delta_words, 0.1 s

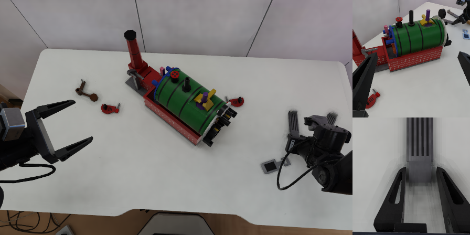R 396 716 233, 10 74 66, 99 0 -15, 37. L -213 454 182, 84 14 52, 53 1 -85, 97. Camera 729, 0 92 39, 100 0 0

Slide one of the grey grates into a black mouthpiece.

R close 37 L right 0 tipaway 0 open 1
